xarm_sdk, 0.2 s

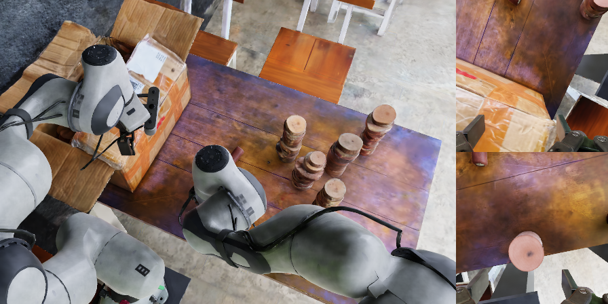R 227 150 173, 0 0 -100, -21 -98 0, 88. L 307 431 264, -1 0 -100, -92 -40 1, 88. Camera -108 -40 1269, 43 19 -88, 41 -91 0
right.set_servo_cartesian([226.6, 150.4, 173.4, 179.8, 0.1, -11.9])
right.set_gripper_position(850)
left.set_servo_cartesian([307.1, 431.4, 263.5, 179.6, 0.1, -66.5])
left.set_gripper_position(850)

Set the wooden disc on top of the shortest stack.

right.set_servo_cartesian([227.7, 153.2, 174.9, 180.1, 0.0, -11.9])
left.set_servo_cartesian([307.2, 431.6, 263.5, 179.6, 0.1, -66.4])
left.set_gripper_position(846)
